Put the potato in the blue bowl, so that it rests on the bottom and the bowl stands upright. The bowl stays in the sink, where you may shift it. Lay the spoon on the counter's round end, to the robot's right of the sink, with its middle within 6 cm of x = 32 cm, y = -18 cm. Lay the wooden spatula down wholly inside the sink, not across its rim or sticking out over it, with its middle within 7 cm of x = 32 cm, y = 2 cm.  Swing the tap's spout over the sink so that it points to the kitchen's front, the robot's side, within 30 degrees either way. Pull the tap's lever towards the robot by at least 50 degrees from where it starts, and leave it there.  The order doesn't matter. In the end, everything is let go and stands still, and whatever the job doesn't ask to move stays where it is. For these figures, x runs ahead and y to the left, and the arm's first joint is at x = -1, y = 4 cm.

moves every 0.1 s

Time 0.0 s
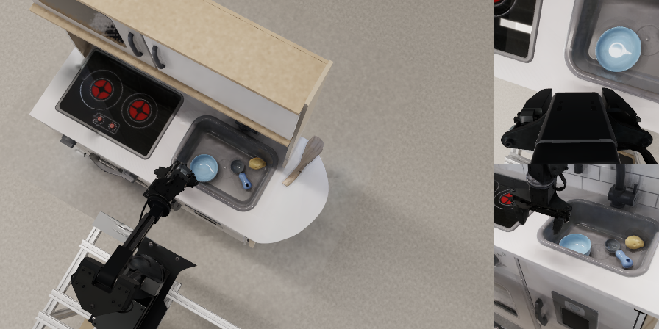C579 R461782305482596523405477520056

R514505501497493497495
R527511501494485495495
R534514501492484495493
R535515500491485495495
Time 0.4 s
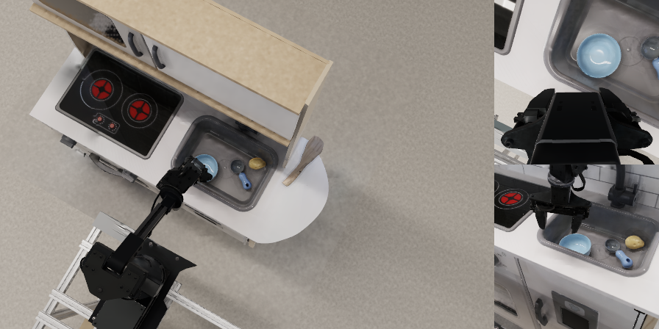C579 R470785305486598514401486502049

R535515500492484495495
R535515500492484495500
R535515500492484495500
R534516500492484495500
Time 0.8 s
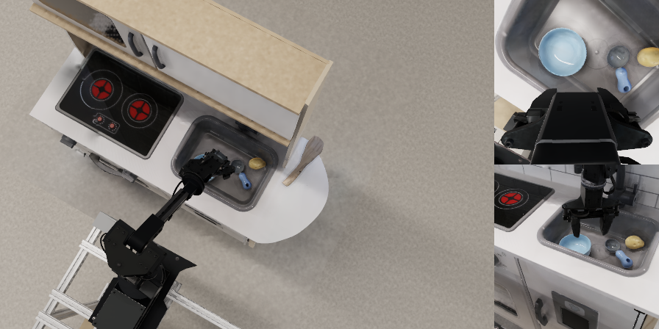C579 R482789306493600503402493481046

R532515500492486495500
R526513499493488497500
R521511499495490498500
R512507499497495499500
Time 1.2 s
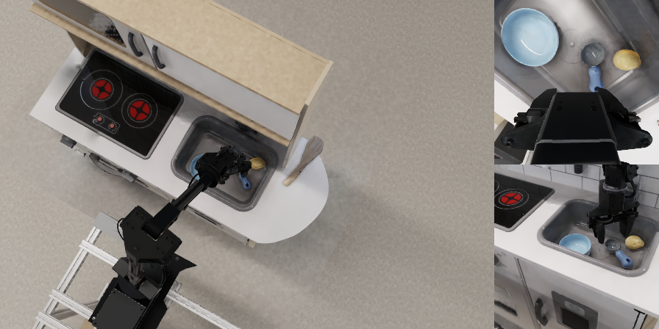C579 R493794306500600494407498464046

R510506498497495499500
R512505499497493498500
R512506499496494498500
R510506499497495499500
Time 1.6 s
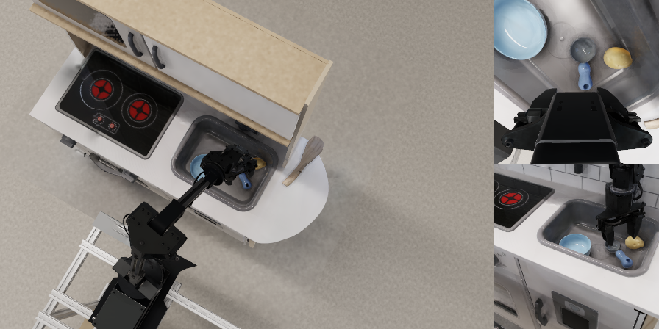C579 R497795307504599491409499458046

R508505499497495500500
R508504499498496499500
R508505499498496499500
R508505499498496499500
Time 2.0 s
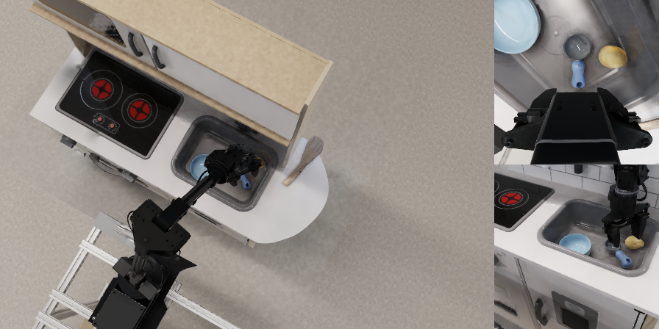C579 R499796306505599489411499454046

R505504500498497499500
R502503499
R501502500
R501502500
R501502499
R501502499
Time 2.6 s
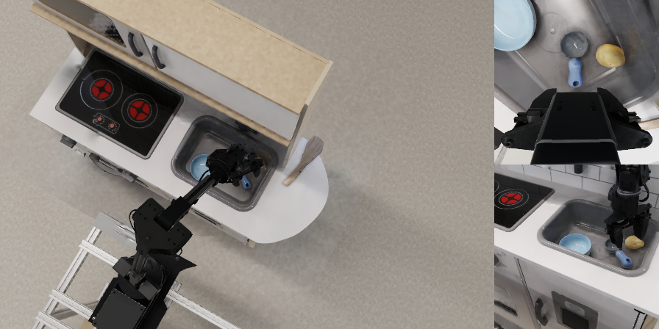C579 R501797306507599487412500453046

hold
hold
hold
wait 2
R500514499
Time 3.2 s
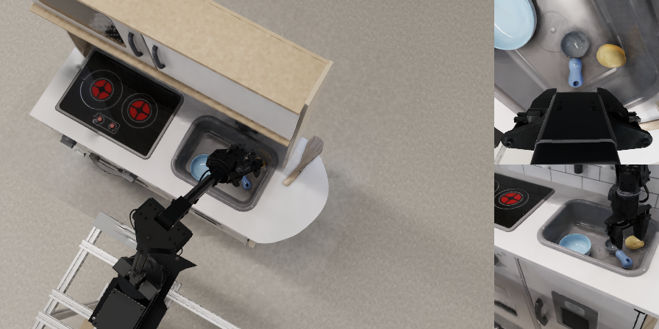C579 R501798306507599487413500452046

R499528496
R499533495
R498533494
R499527495
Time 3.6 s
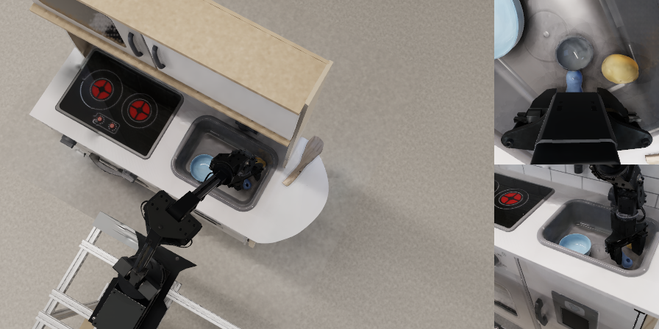C579 R501809305507599487414500449046

R498521495
R499512497500502501460
R499504498500502501460
R499503499500502500469
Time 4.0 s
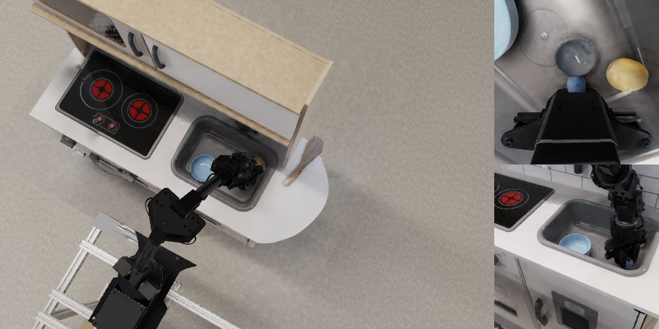C579 R501812305507599487414499449021

R498504498500502501480
R499504498500502501480
R499504499500501500480
R499490500
R498476503
R498465505
